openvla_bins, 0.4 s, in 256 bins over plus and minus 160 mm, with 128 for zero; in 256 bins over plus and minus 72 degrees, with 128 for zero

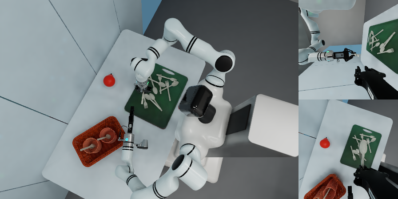R -32 -43 1109, 0 28 96, 99 12 -3, 9. L -94 56 1088, 7 -94 33, -3 33 94, 28. Camera 1312, 0 -29 -96

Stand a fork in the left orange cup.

128 128 128 127 136 157 0 129 121 131 131 130 127 116
